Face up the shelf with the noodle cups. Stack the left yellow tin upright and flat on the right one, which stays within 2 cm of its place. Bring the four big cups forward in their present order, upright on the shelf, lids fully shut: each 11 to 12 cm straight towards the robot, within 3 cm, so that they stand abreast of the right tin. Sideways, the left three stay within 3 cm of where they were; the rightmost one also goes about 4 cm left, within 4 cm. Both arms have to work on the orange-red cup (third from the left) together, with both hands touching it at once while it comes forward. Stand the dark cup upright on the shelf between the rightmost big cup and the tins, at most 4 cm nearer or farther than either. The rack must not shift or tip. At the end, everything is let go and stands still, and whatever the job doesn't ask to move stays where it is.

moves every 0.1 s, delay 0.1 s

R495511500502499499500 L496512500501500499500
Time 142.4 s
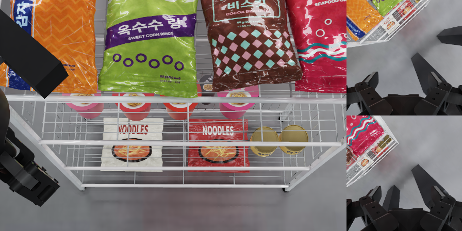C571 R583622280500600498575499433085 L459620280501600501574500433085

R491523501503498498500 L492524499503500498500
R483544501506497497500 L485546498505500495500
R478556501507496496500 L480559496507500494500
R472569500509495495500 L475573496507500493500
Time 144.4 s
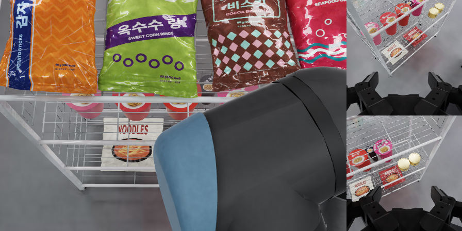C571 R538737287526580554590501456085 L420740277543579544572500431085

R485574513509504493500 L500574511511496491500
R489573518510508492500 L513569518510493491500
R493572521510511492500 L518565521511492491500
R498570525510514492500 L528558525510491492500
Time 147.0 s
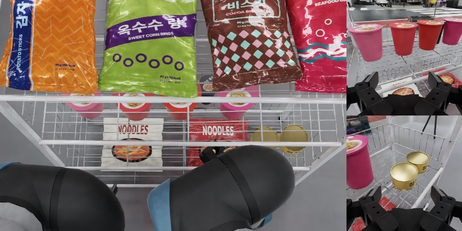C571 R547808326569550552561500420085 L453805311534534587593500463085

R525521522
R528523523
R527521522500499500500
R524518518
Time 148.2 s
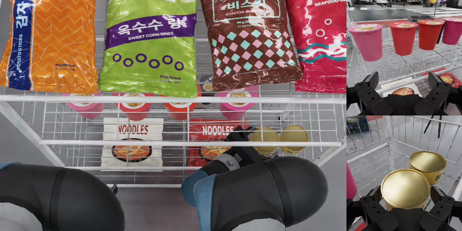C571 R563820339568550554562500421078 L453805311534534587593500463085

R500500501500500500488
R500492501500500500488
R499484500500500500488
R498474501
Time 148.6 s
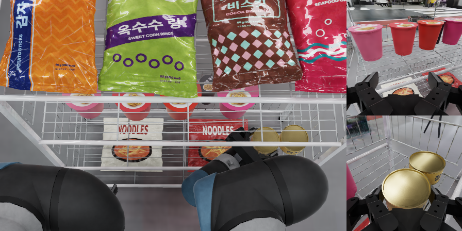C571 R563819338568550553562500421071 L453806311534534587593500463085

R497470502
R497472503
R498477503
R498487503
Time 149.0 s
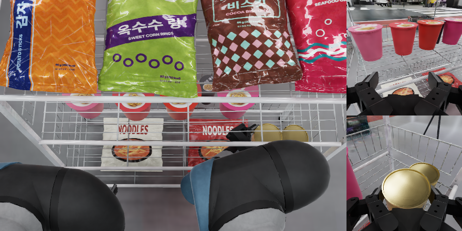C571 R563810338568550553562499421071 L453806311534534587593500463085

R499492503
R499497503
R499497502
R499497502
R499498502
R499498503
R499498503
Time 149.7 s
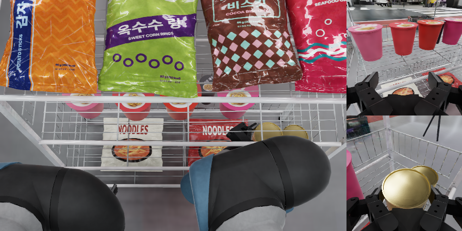C571 R562808338568550553562499421071 L453806311534534587593500463085

R499498502
R499498502
R500498502
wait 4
R509499501
R518500501
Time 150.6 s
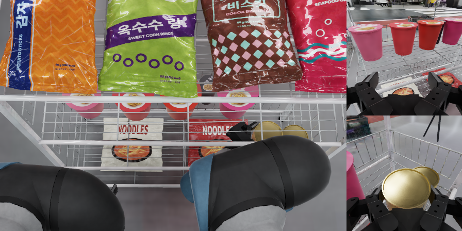C571 R562808339568550554562500421071 L453806311534534587593500463085

R530500502
R535501501
R538502501
R537503500
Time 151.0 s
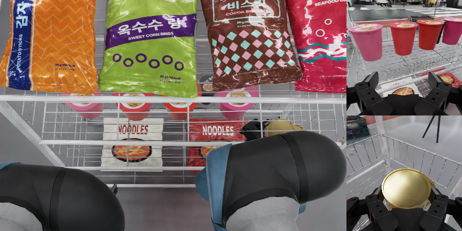C571 R572807340568550554562500421071 L453806311534534587593500463085

R528507499
R519510498
R508509498
R504506498
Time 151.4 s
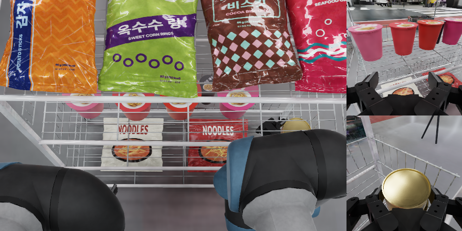C571 R582809341568550554562500421071 L453806311534534587593500463085

R501503498
R501503497
R501502497
R501502497
R500502498
R500502498
R500502498
R501502498
R500502498
R500502498
R500502498
R501502498
R500502498
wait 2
R500501499500500500514
R500501499500500500511
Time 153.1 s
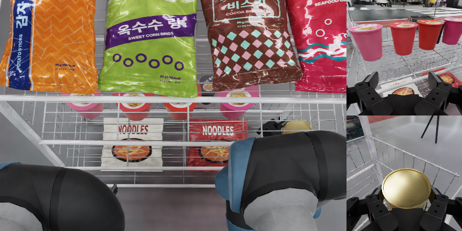C571 R582809340568550554562500421071 L453806311534534587593500463085

R500501499500500500511
hold
R493496493
R486490488
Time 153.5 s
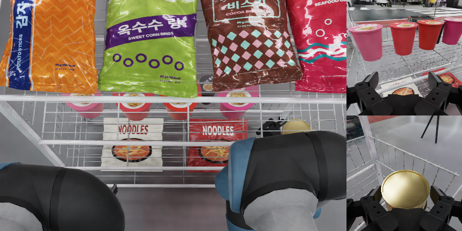C571 R582809340568550554562500421082 L453806311534534587593500463085

R476483482500499500500
R472481481
R465485486501490500494
R461491493502482499494
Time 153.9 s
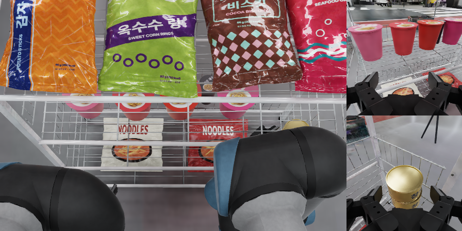C571 R572804333567550555564500423082 L453806311534534587593500463085

R460498500502474499488 L501503510500497500500
R462502501502473498493 L502506520499493500500
R464505502502472498488 L503510534499488500500
R463505502503473498493 L503511540499485500500
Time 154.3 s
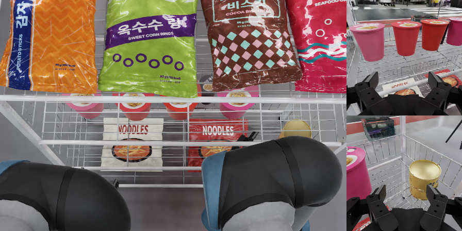C571 R560803333549547573583501444070 L453807315530535589595500468085

R460507504502473499487 L502512545500483500500
R457508507502473499493 L501512544499482500500
R453512513501476499490 L497511542499481500500
R450515517500480499500 L494510540499480500500
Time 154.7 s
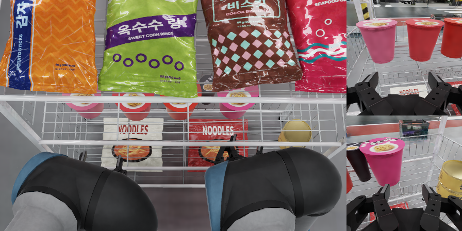C571 R545806335522544587597501475056 L453812330510536593599500489085

R451517521498485500495 L491507536500480499500
R454517521497488500500 L490506534500481499500
R465514517497492500500 L492504527500485499500
R473511513498495500500 L494502523500488500500
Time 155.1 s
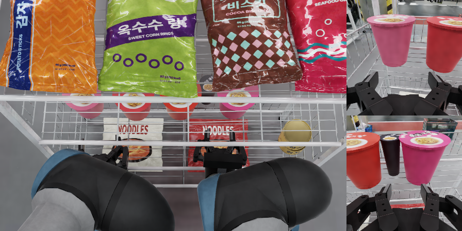C571 R529811343506546589600500494051 L450815342488538592599500513085

R487506506 L498500513501494500500
R494503502 L500498508
L501497504
L501497503
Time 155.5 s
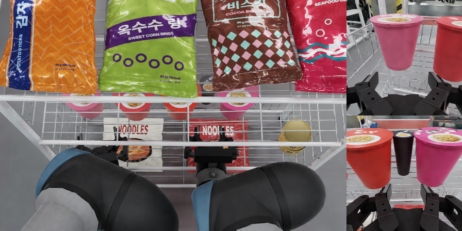C571 R524813345503547588600500497051 L448816346481538591598501521085

L501497503
L501498503
L501498503
L501498503
L500498502
L500498502
L500498501
L500498501
L500498502
L500498502
L500498502
R500504510 L496501512500494499500
R499508519 L492505523500489499500
R499513531 L487509536500486500500
R500514535 L485511541501488500500
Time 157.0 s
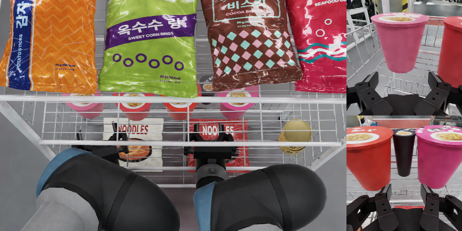C571 R523815349503547588600500497051 L447818350474538589596500528085

R501513535 L484511539501493500500
R501510530 L485510534501497499500
R501507523 L488508525
R501505520 L491506519
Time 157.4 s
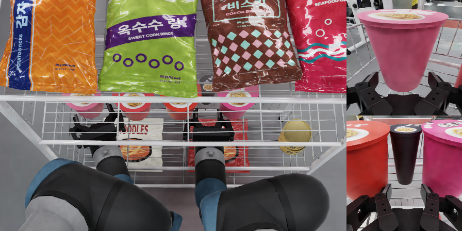C571 R523820361503547588600500497051 L442821364467537587593500536085

R503502512500500500520 L495504509
R504500506500500500520 L497502504
R505499501500500500532 L498501500500500500491
R504498502501500500520 L498500500500500500491
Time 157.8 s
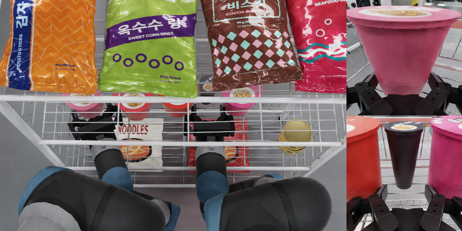C571 R524821364502548588600500497068 L441823367467537587593500536085

R503497506501500500496 L498500499500500500480
R501498509501500500488 L498500499500500500488
R500498514500500500467 L498494500500500500489
R500499516500501500481 L499488500500499500491
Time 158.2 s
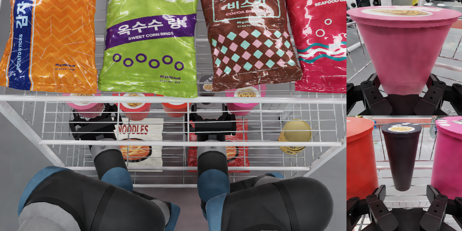C571 R525821365502547588600500497068 L441823367467537587593500536074

R501499516500501500476 L499489501500499500491
R500499514501501500490 L499493502500500500491
R500498509501500500484 L499497502
R500498505500500500492 L499498502
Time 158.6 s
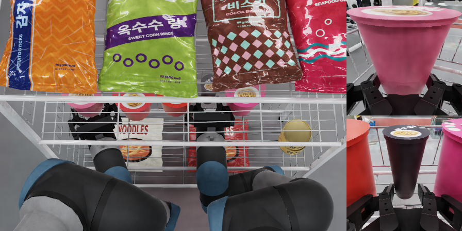C571 R524821370503547588600500497042 L440820367467538586593500536074

R501498501500500500480 L500498502
R501498502500500500487 L500498502
R501492501501500500487 L499498501
R500486499501500500488 L499498501
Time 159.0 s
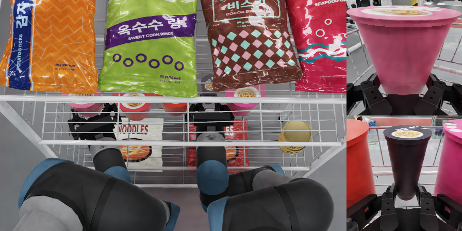C571 R525821370503548588600499497033 L440820367467538586593500536074

R500487500 L499498502
R500491502 L499498502
R500496504 L499498502
R500496503 L499498501
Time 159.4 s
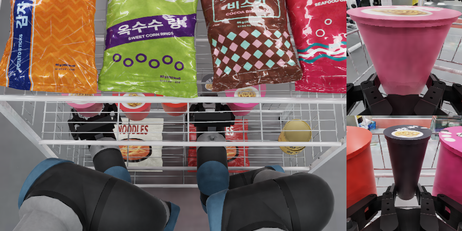C571 R525819369503547588600499497033 L440820367467538586593500536074

R500496504 L499498501
R500497503 L500498501
R500497503 L500498502
R500497503 L500498502
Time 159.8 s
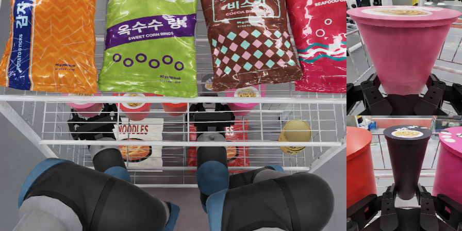C571 R525818370503547588600499497033 L440820367467538586593500536074

R500497502 L500498502
R500497502 L500498502
R500498502 L500498502
R500498502
R500498502
R500498501
R500498501
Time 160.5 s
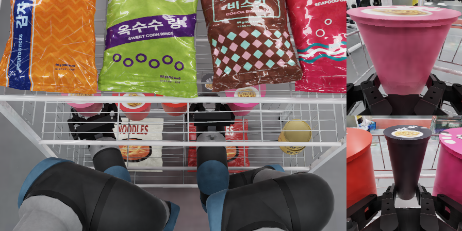C571 R525818370503547588600499497033 L440820367467538586593500536074

R500498502
R500497502
R500497502
R500498502
R500497503
R500498502
R500498501
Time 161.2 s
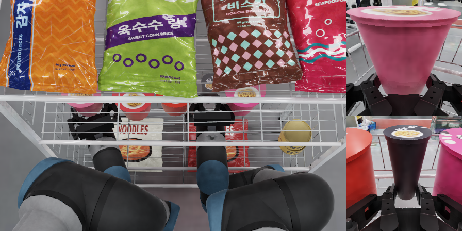C571 R525818370503547588600499497033 L440820367467538586593500536074

R500498502
R500498502
R500497491 L500500489
R500498479 L500500479500499500490
R499498464 L500500466
R498497458 L501499462500498500490
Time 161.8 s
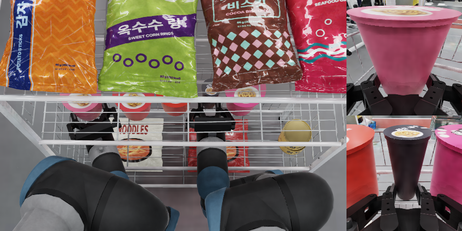C571 R525818365503547588600499497033 L440819363466538586593500537074

R501496454500501501490 L501499458
R505496454500502501490 L502499458500498500490
R518496461500506501490 L502500459
R529496467501510500490 L502501459
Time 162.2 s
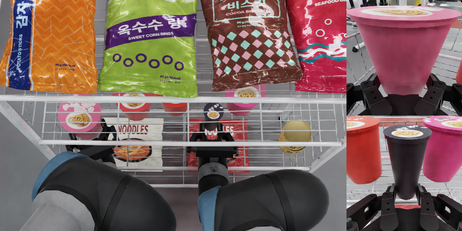C571 R526819347504548588600500496033 L440819349464537586592500538074

R542495480501513500490 L501505468
R546496487501514500490 L500510475499499501490
R550497491501515500490 L499509487
R550497491501515500490 L499506492
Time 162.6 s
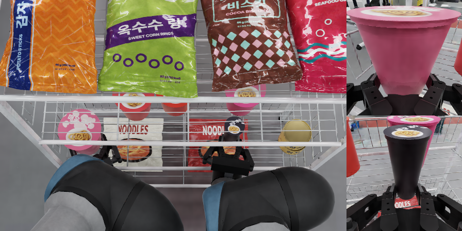C571 R540818339517548586598500480033 L440820339464537585592500539073

R550497491501515500490 L499503496
R549498491500514500490 L500503497
R537502493500511500490 L499503496
R526506495500507500490 L499503496
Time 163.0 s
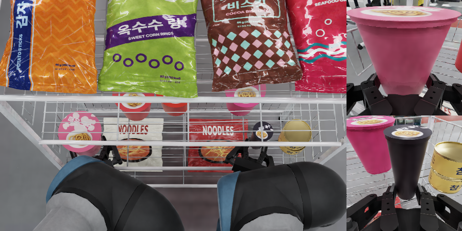C571 R557818335532547582593499463033 L440820338463537585592500540073

R511505499 L499503496
R506502500 L499503496
L499503496
L500502497
